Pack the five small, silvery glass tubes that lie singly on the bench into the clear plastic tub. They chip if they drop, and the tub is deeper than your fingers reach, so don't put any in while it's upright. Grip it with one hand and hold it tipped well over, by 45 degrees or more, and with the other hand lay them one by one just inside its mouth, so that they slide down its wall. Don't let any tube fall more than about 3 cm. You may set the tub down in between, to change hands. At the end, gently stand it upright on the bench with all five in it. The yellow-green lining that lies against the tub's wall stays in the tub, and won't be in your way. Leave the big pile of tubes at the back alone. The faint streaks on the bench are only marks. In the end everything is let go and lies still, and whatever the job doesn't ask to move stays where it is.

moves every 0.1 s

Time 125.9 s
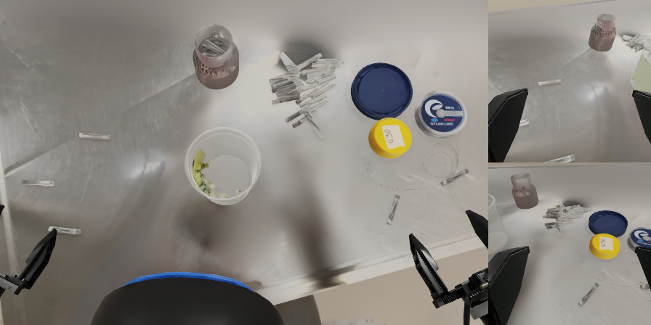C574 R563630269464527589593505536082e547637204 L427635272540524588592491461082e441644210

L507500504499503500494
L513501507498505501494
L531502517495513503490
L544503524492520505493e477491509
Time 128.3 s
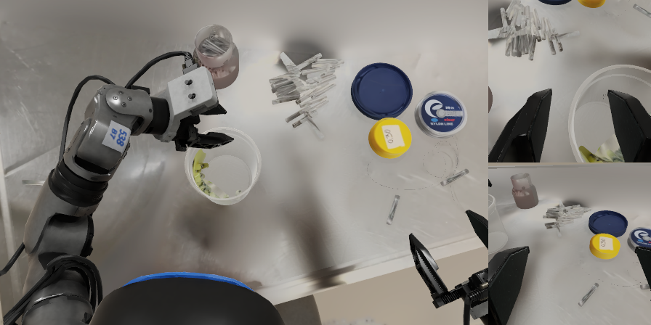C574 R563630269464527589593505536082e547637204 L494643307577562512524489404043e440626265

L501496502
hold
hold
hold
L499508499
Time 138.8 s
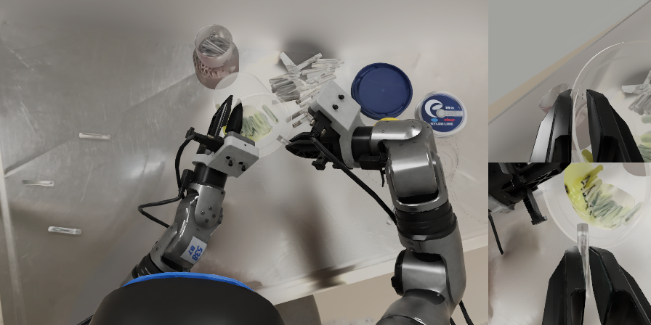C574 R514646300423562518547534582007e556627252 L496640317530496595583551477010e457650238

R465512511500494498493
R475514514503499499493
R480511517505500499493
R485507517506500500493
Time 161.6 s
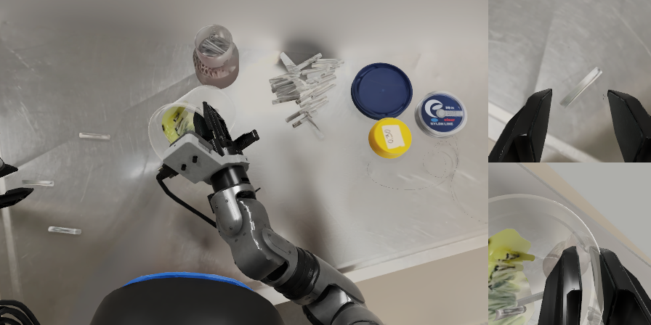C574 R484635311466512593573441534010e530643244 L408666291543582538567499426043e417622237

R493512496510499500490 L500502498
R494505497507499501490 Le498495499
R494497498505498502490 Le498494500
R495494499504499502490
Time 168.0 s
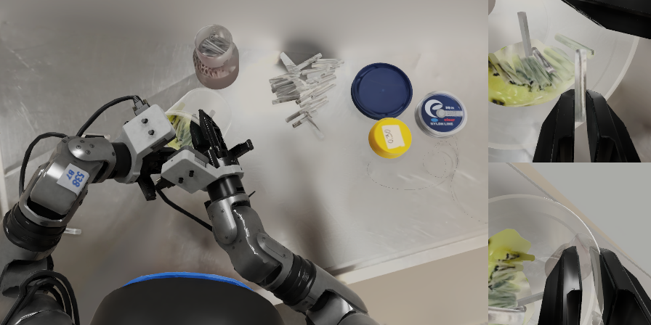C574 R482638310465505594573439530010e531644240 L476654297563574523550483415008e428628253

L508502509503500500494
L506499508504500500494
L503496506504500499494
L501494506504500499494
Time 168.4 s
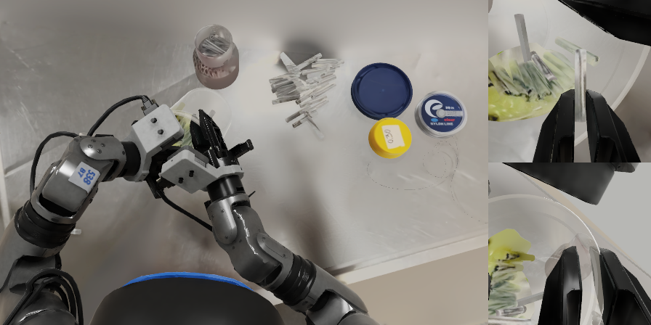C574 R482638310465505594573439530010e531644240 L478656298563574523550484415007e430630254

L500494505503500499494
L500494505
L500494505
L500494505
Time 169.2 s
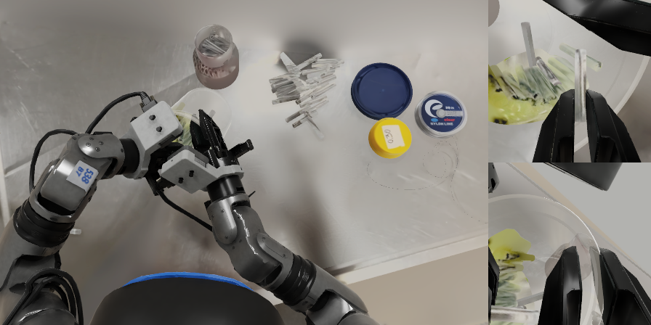C574 R482638310465505594573439530010e531644240 L478655299564573525551485415008e430629254

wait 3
L500502500
L500504500
L500503500500500500514
L500504499499500500511
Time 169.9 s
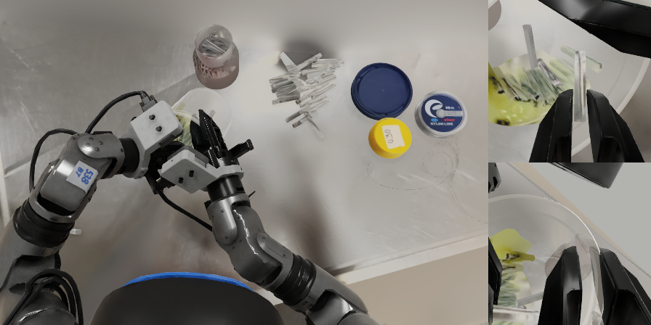C574 R482638310465505594573439530010e531644240 L478655300564573526550486415014e430629254

L500503499499500500507
L500503499
L500503498
L500503498
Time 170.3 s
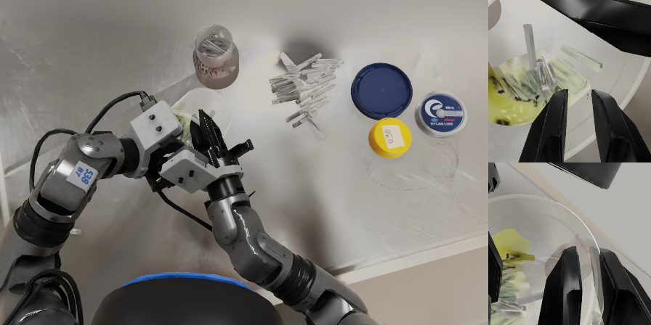C574 R482638310465505594573439530010e531644240 L478655299564573526550486415018e429629254

L496497497
L493491496
L484480493
L477472489
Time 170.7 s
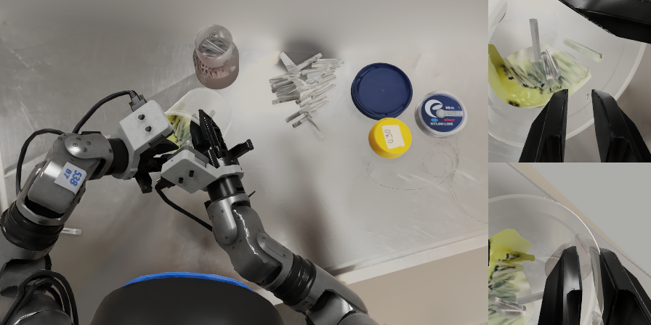C574 R482638310465505594573439530010e531644240 L473651298563574526551487415018e426626252

L462465488
L452462488500499498500
L442476500504496498506
L438491511507494496506
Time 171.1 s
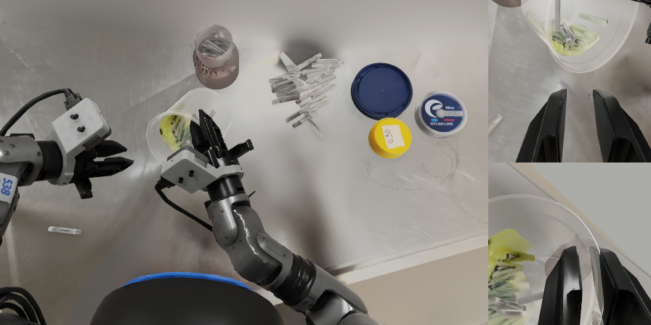C574 R482638310465505594573439530010e531644240 L455643295562574527554485417022e418618245

L440514525510492497512
L443527535512491499509
L454539535510491500512
L461546530507492502508
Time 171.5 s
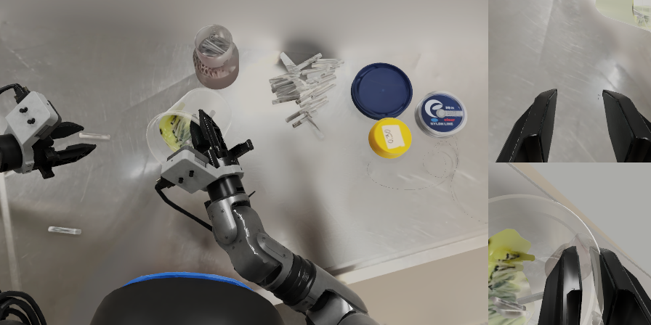C574 R482638310465505594573439530010e531644240 L439651305561568541561492421035e418621242

L472541522506493502511
L478536516504494502507
L485525510503496502500
L491517506
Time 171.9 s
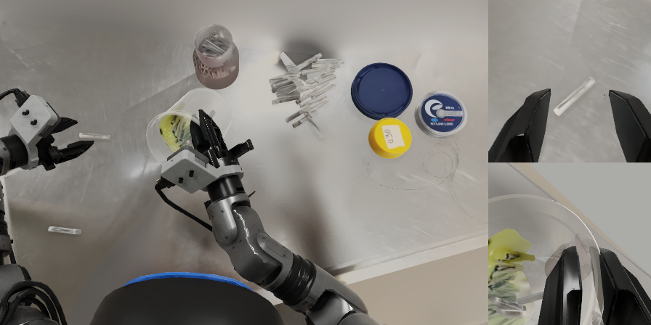C574 R482638310465505594573439530010e531644240 L431664312557566549567497426045e423626247

L495509502
L498503501
hold
L500498501
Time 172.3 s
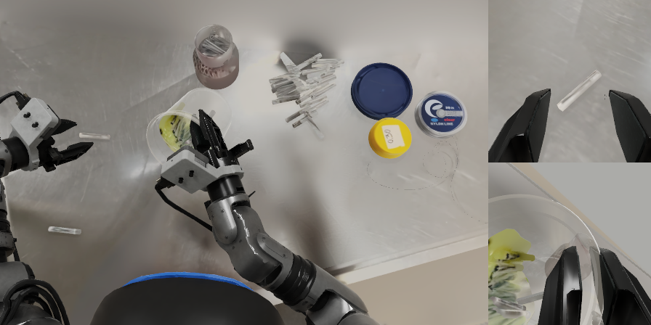C574 R482638310465505594573439530010e531644240 L430667312556567549567498426045e424627248

hold
hold
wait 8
L503507503
L505514506
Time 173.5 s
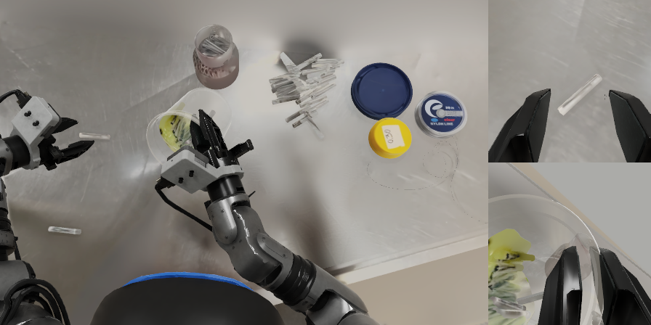C574 R482638310465505594573439530010e531644240 L431667313557565550567499426045e424627249

L505521506
L503525503
L501521500
L500516498
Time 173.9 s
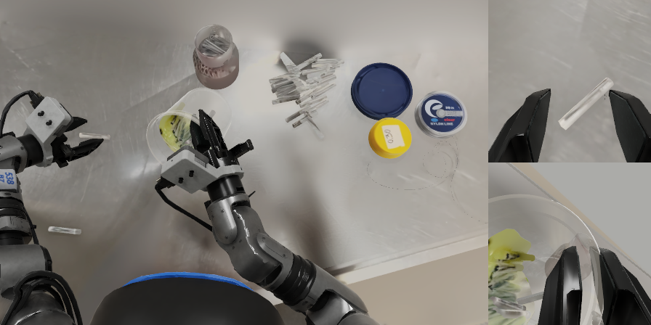C574 R482638310465505594573439530010e531644240 L432673315556565551568499426045e428628254

L500511497498501501460
L501507498499501501460
L501505497499501500470
L502505496498501500490
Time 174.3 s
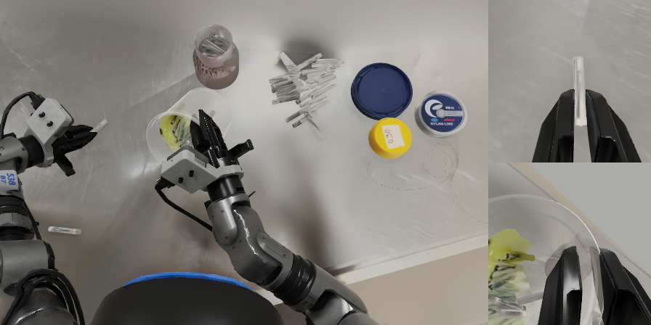C574 R482638310465505594573439530010e531644240 L432674316556565551568500426008e429628255

L502505496498501500494
L502505497498500500494
L501505497498500500494
L501498496
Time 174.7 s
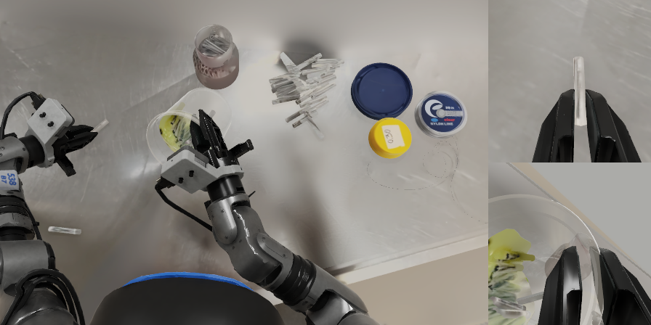C574 R482638310465505594573439530010e531644240 L432674316556566551567499426008e428628254

L500491495
L498471490499501500494
L497453487500501499494
L502435482501504497494
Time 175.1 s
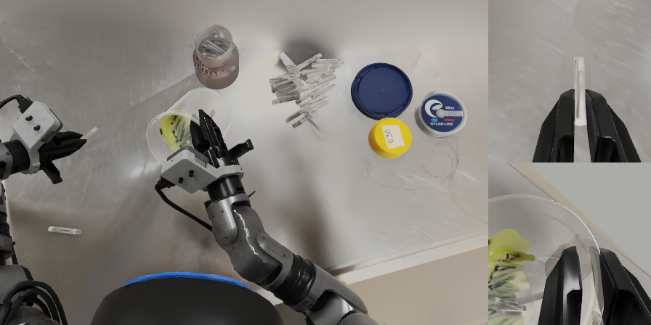C574 R482638310465505594573439530010e531644240 L430666309555569547567497426008e422626246

L508428477500507495494
L520430472499509494494
L531433470499509494494
L549448474498509494494
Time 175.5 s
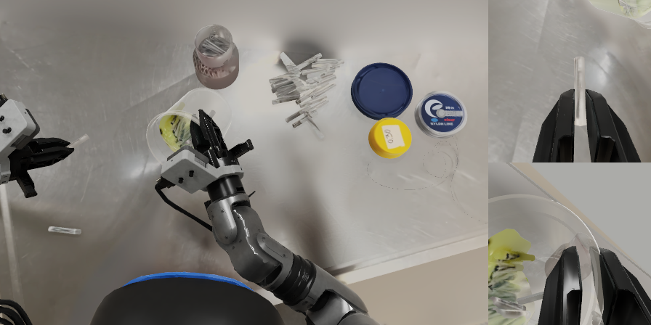C574 R482638310465505594573439530010e531644240 L436645299563569537559490420008e416617238

L560460479498509495494
L563482488498507497494
L560497494499505499494e511517522
L552514499498503499494e516525524
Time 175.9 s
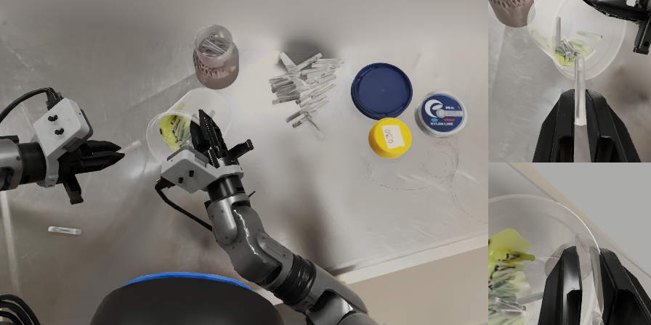C574 R482638310465505594573439530010e531644240 L456638295569566531551486415008e416618241

L543522503
L531526508500498503494
L526526510
L520523511
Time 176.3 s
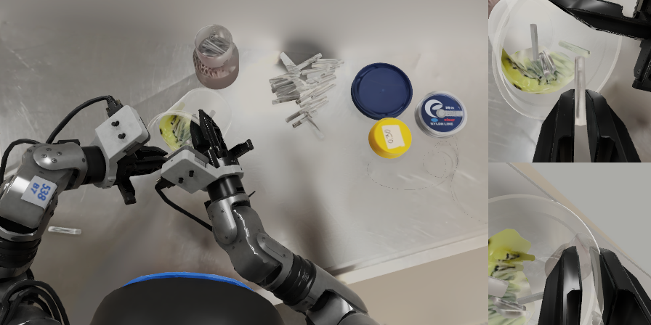C574 R482638310465505594573439530010e531644240 L472648296569567527549483415008e424627248

L517519511
L513514511
L511511510
L507506508
